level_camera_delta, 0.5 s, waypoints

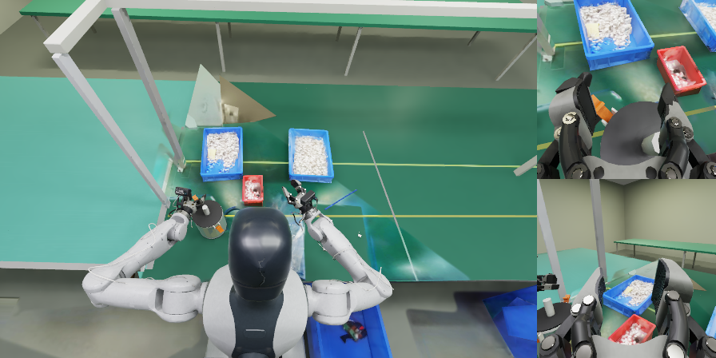R 113 943 589, -61 -38 69, 75 0 66, 54. L -341 1120 628, 23 31 92, 97 -9 -22, 67. Camera 1408, 2 84 55, 100 -2 0

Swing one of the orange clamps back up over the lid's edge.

R500500500500499500501 L476467550493496490501
